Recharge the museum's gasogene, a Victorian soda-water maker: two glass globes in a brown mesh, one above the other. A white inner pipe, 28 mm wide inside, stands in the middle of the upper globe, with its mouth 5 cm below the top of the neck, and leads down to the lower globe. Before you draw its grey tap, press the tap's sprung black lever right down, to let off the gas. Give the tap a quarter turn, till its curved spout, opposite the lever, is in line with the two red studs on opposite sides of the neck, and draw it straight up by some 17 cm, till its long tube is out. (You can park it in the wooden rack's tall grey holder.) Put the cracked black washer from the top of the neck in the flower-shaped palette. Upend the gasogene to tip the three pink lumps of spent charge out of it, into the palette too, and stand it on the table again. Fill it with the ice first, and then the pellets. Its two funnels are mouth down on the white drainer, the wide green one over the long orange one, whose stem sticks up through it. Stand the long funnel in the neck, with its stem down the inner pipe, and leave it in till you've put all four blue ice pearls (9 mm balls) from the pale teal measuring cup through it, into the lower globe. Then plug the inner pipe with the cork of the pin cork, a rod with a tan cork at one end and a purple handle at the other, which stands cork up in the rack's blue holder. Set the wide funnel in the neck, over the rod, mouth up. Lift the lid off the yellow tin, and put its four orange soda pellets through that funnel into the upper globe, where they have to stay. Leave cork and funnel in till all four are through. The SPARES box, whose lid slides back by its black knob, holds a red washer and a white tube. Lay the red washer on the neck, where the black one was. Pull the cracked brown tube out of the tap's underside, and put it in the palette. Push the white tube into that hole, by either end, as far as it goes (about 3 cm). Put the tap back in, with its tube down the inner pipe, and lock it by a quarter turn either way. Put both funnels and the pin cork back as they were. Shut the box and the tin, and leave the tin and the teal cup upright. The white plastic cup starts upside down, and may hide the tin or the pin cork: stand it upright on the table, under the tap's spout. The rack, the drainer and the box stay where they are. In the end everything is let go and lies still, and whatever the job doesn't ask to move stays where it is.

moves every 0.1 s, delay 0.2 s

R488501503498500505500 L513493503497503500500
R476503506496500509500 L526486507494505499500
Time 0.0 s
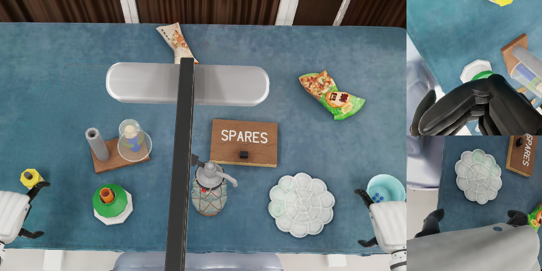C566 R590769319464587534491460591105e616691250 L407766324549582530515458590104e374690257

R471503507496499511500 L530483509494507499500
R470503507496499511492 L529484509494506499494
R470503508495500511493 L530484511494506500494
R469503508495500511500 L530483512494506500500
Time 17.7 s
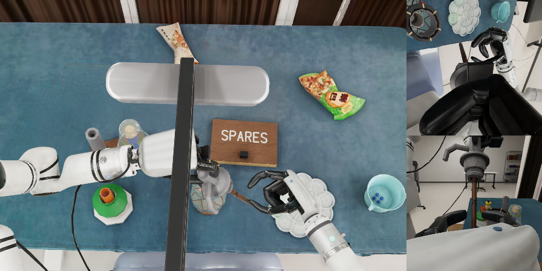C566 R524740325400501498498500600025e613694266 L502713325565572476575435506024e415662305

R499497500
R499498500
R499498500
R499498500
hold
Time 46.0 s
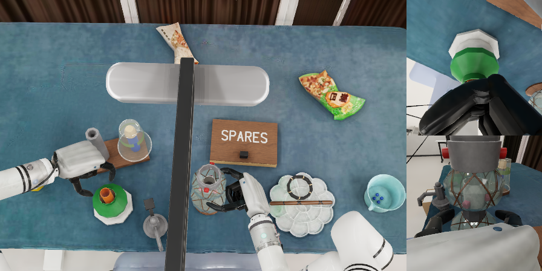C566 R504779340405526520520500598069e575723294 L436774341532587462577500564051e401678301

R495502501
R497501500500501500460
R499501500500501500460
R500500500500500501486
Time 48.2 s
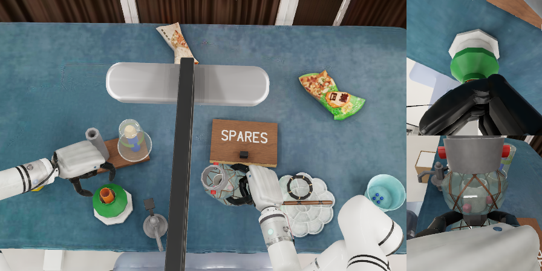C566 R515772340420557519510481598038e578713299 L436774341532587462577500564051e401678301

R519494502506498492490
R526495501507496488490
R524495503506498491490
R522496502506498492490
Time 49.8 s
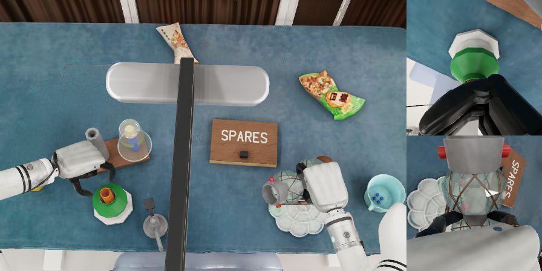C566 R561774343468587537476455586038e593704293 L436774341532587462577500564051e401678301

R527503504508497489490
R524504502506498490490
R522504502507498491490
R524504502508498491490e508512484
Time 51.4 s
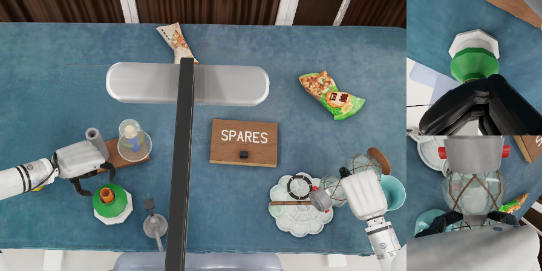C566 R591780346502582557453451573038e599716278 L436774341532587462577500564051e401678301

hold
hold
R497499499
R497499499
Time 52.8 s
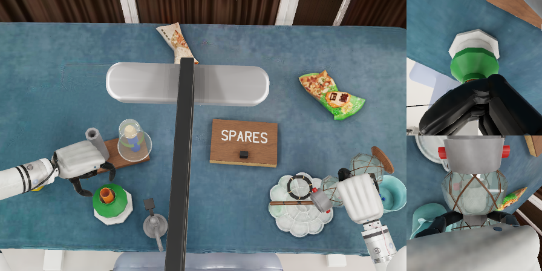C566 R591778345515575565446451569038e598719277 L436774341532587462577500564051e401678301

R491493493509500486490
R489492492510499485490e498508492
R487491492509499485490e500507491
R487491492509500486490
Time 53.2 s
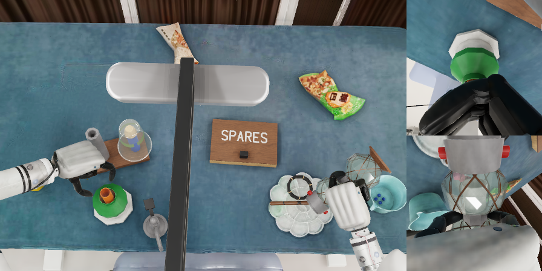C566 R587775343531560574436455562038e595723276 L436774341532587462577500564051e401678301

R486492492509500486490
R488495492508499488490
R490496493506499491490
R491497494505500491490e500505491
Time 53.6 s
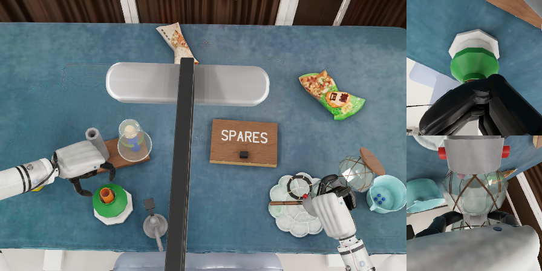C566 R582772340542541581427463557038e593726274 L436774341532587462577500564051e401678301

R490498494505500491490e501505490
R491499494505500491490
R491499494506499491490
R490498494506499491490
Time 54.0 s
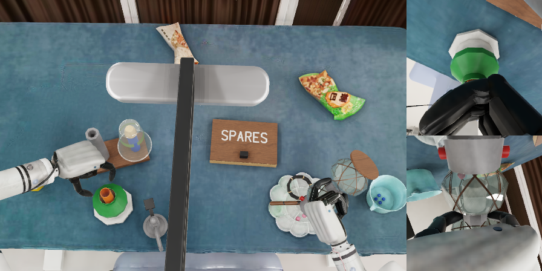C566 R579770338547528584422469554038e592728271 L436774341532587462577500564051e401678301

R490498493505500491490
R490498493505500492490
R490499493505499492490e499506489
R494500496503499495490e502503489
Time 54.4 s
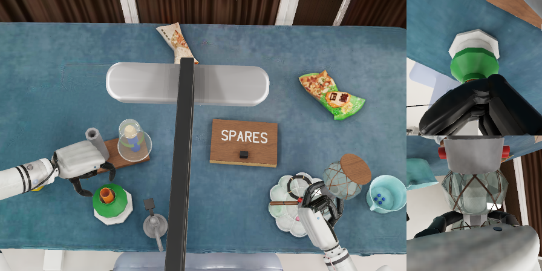C566 R575769336550514586418476552038e590731270 L436774341532587462577500564051e401678301

R496501497503500495490
R495499496504500494490
R493500495503500494490
R496501497501500497490
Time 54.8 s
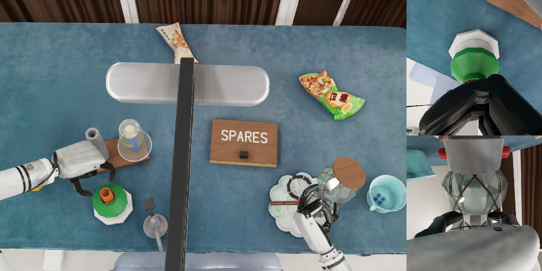C566 R572768334550504586416481550038e590733267 L436774341532587462577500564051e401678301

R496501498501500497490
R495501497503500495490
R493502496503499495490e498505491
R494502496502499496490e500503491
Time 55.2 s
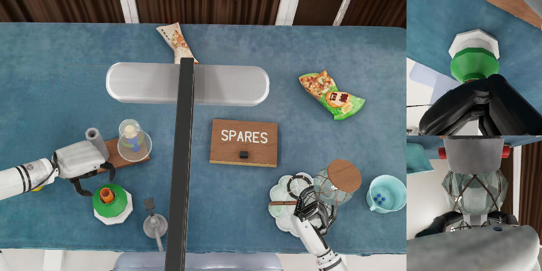C566 R571768333551498586415484550038e589734266 L436774341532587462577500564051e401678301

R498501498
hold
hold
hold
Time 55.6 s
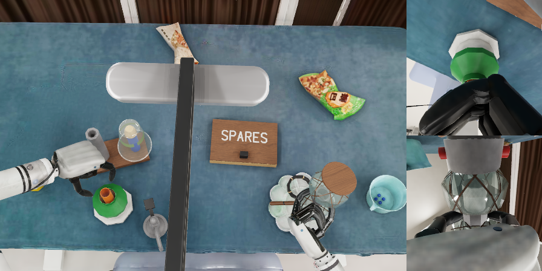C566 R569768332550493587414487549038e588735264 L436774341532587462577500564051e401678301

R506502504496501506490
R513502508491501513490
R518501510490501515490
R518502511491500515490
R516504510491500515490
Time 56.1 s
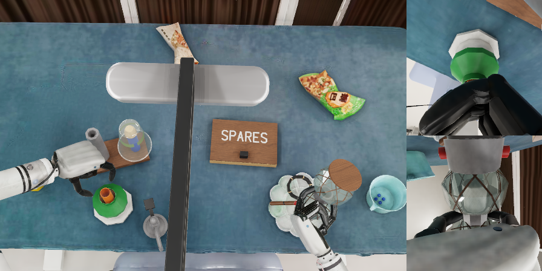C566 R572769334550507586416480550038e591733265 L436774341532587462577500564051e401678301

R516503510490501515490
R516504510490501515490
R517505510491501515490e512489498
R516506510491500515490e511490497
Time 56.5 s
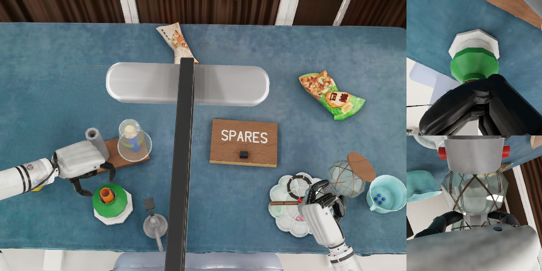C566 R578771338545531584422468554038e595728266 L436774341532587462577500564051e401678301

R515507508490500515490
R514508508490501515490
R513509508490501515490
R512509508490500515490
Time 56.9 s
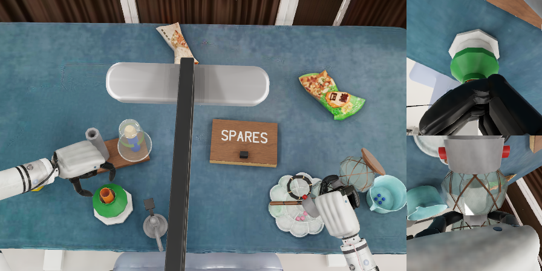C566 R584774341535552578431458559038e599724266 L436774341532587462577500564051e401678301

R512508508491500515490
R511505507491501514490
R510503506490501514490
R501499506490499515490
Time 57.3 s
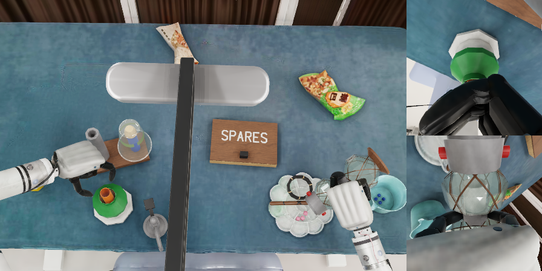C566 R588778344520570569442451566038e601720267 L436774341532587462577500564051e401678301

R492496505491499515490
R479493504491499515490
R471492503490499516490
R466491503491498515490
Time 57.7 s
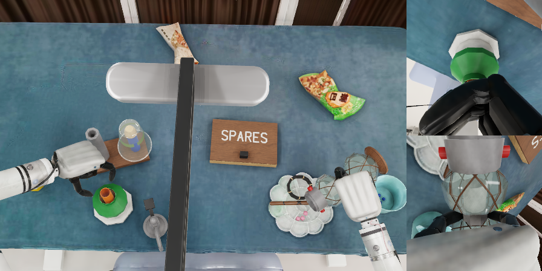C566 R586778345502581558453449572038e605714270 L436774341532587462577500564051e401678301

R467492503492499513490
R474494502494499510490
R473494501494499510490
R469495501492500511490
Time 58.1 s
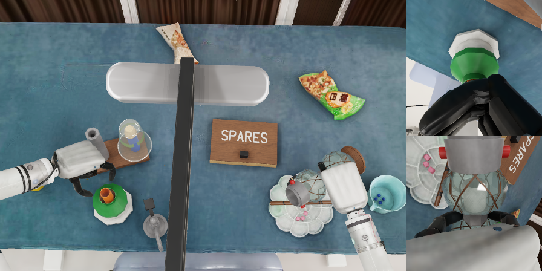C566 R573775346484586548462449577038e606707275 L436774341532587462577500564052e401678301

R469495501493499510490
R470496500493499510490
R467496500492500512490
R468496500493499511490
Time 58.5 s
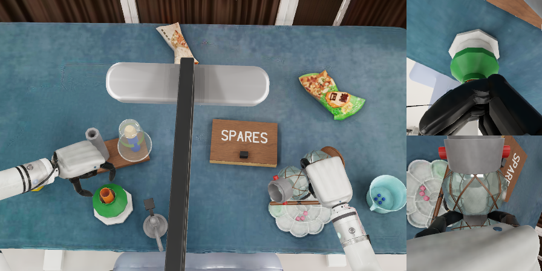C566 R561774347471587540469452582038e605704278 L436774341532587462577500564052e401678301

R469497499493499510490
R465499498492500512490
R467499498493500511490
R468499498493499511490
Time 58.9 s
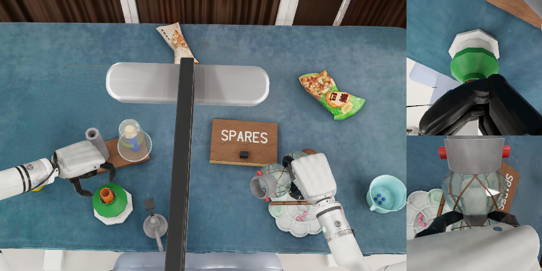C566 R548772347457585531475456586038e603704282 L436774341532587462577500564052e401678301

R465499498492499512490
R469499498493499510490
R469500497492500511490
R466500497491500513490
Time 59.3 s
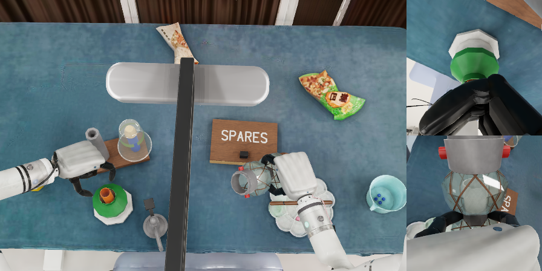C566 R535772347444580522481462590038e600706285 L436774341532587462577500564052e401678301

R469499496493499511490
R470499497493500510490
R466500497491500513490
R470499497493499511490
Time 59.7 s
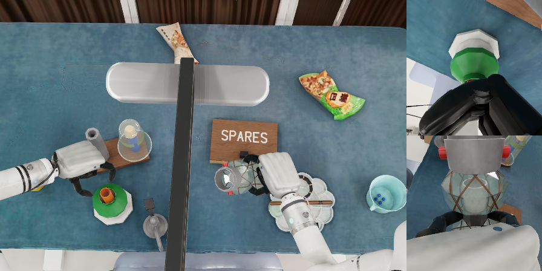C566 R524772346432572515487469594038e597709287 L436774341532587462577500564052e401678301

R473500498493500510490
R467500498491501513490
R474500497493500509490
R477501497493500509490
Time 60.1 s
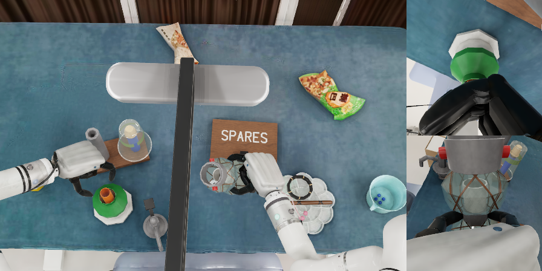C566 R512772346421561508493477597038e593712289 L436774341532587462577500564052e401678301

R476501498492500512490
R476501497493499510490
R482502499494500508490
R484503499494501509490
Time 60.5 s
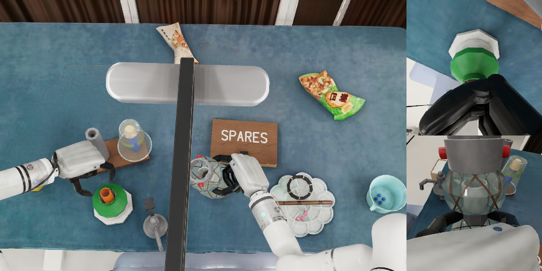C566 R502773345413549503496487599038e589716290 L436774341532587462577500564052e401678301

R486503497495500508490
R488502498496500507490
R493501499497500504490
R494502498497500504490
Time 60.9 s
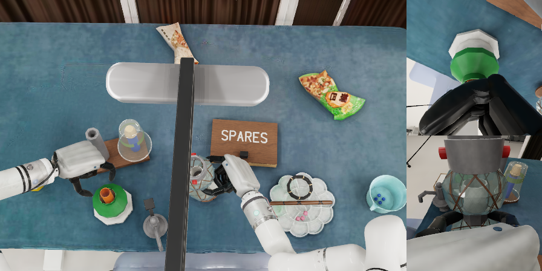C566 R497774345408539501498494600038e586719290 L436774341532587462577500564052e401678301

R495503499496500506490
R495504498496500506490
R495504499497500506490
R494504498496500507490
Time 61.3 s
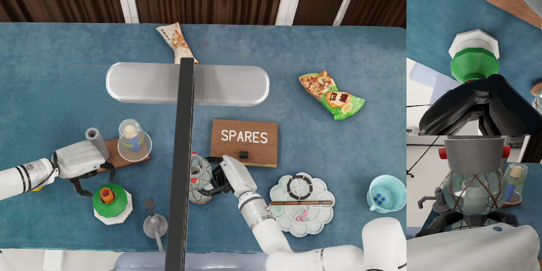C566 R495775345405532500499498600038e585721289 L436774341532587462577500564052e401678301

R495503498497500504490
R497501499
hold
hold
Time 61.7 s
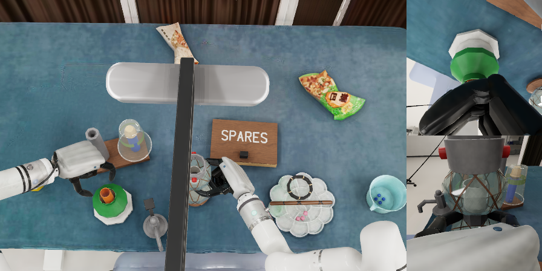C566 R494777345403526499500502600038e585722288 L436774341532587462577500564052e401678301

R498499499
R498499499
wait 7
R500503500
R500505500
R501507500501500499490
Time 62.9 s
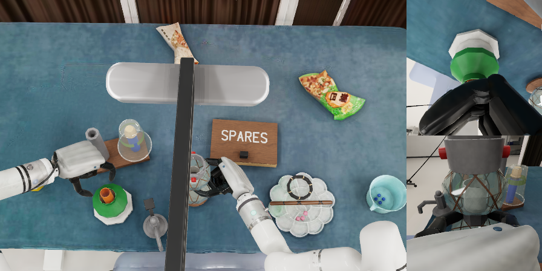C566 R493777345403525499500503600038e584723288 L436774341532587462577500564052e401678301

R501508499502500498490
R501507499
R502503500
R502501500
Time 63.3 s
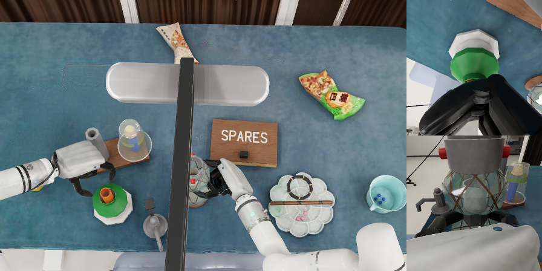C566 R493779344403526499499502600038e583724288 L436774341532587462577500564052e401678301

R502501500
R502501500
R502501500
hold
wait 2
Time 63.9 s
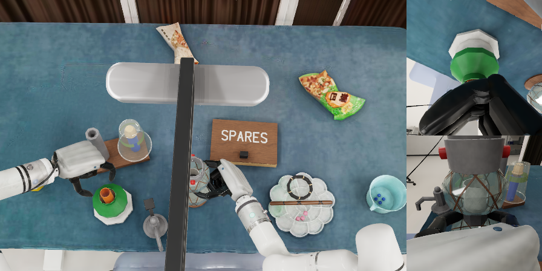C566 R493779344403526499500501600038e583724287 L436774341532587462577500564052e401678301

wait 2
R501501501500501500531
R501501501500501500531
R500501500499500500516
R498501499499500500505
hold
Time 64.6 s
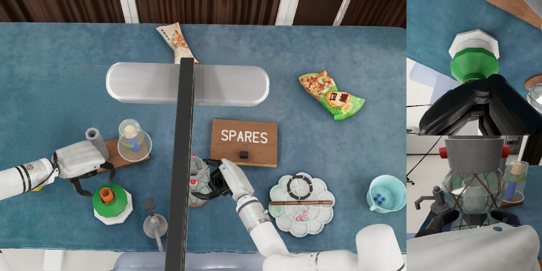C566 R493780345404526500500501600055e583724287 L436774341532587462577500564052e401678301

R499499500
hold
R514495500
R528491501
R532494502
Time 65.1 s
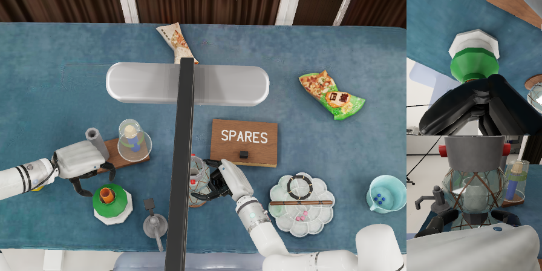C566 R494779344403526500500502600056e584724287 L436774341532587462577500564052e401678301

R527490500501499504500
R527485499501498510500
R518474500501498513509
R506464499501498515509
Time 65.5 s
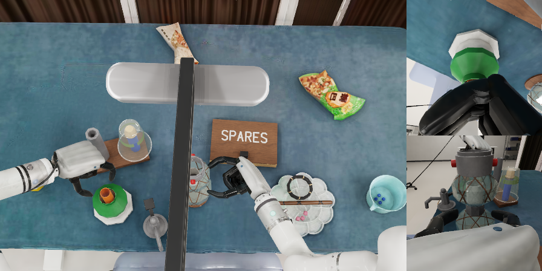C566 R505774345402519500500502600056e592719285 L436774341532587462577500564052e401678301

R493453495501497518513
R489450493501498518510
R486448489501499518513
R487448487500500518511
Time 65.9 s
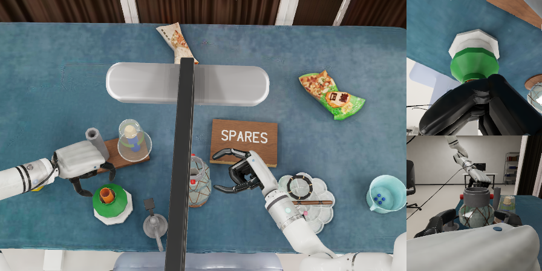C566 R506758344400494497497501600067e597715282 L436774341532587462577500564052e401678301

R488448487500501518510
R489449487499501518507
R486456489499501519505
R483463493499502519500
